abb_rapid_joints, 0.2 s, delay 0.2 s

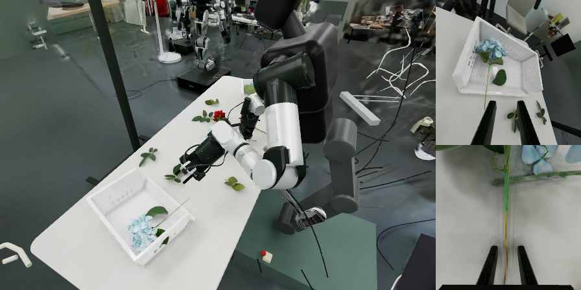R joints -18 -29 39 -99 -17 65 -81, 234 -132 20, 17 14 -98, 61 -80 -1, 31. L joints 11 43 -12 -135 -20 83 -40, 251 413 218, 50 57 -65, 84 -13 53, 32. Camera -157 845 880, 38 -65 -66, -87 -50 -1
T_ROB_R: MoveAbsJ [-17.7,-29.4,39.1,-98.8,-17.2,65.3,-81.2], vmax, fine, tool0;
T_ROB_R: g_MoveTo 31.3;
T_ROB_L: MoveAbsJ [11.0,43.3,-12.1,-135.2,-19.9,83.0,-39.6], vmax, fine, tool0;
T_ROB_L: g_MoveTo 31.8;

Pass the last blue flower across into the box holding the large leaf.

T_ROB_R: MoveAbsJ [-17.9,-29.2,39.2,-98.7,-17.1,65.4,-81.1], vmax, fine, tool0;
T_ROB_R: g_MoveTo 0.0;
T_ROB_L: g_MoveTo 32.2;
